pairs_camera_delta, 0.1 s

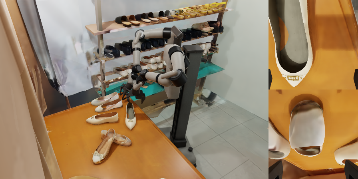R -99 57 1610, -55 78 30, 32 52 -79, 67. L 10 99 1479, -1 83 56, 100 -4 8, 89. Camera 1191, 0 -83 -56

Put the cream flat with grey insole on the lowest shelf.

R: position x=+0 y=-9 z=+1 rotation rx=+0.5 ry=+0.7 rz=+0.8 grip=+1 | L: grip=-1
